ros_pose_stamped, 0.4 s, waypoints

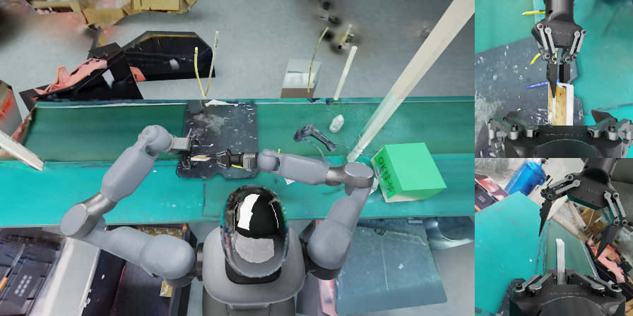R 487 165 204, 25 93 -26, 78 -3 63, 12. L 485 199 231, 26 -36 -90, -93 15 -33, 102. Camera -97 29 1230, 49 -1 -87, -5 -100 -2
right_pose: {position: {x: 0.4871, y: 0.1648, z: 0.2039}, orientation: {x: -0.421, y: -0.672, z: -0.582, w: 0.180}}
right_gripper: {position: 0.0122}
left_pose: {position: {x: 0.4851, y: 0.1994, z: 0.2306}, orientation: {x: 0.609, y: -0.760, z: 0.227, w: 0.013}}
left_gripper: {position: 0.1024}

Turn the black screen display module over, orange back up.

right_pose: {position: {x: 0.4861, y: 0.1651, z: 0.2030}, orientation: {x: -0.109, y: -0.784, z: -0.606, w: -0.071}}
right_gripper: {position: 0.0000}
left_pose: {position: {x: 0.4847, y: 0.1992, z: 0.2318}, orientation: {x: 0.609, y: -0.760, z: 0.228, w: 0.011}}
left_gripper: {position: 0.1032}
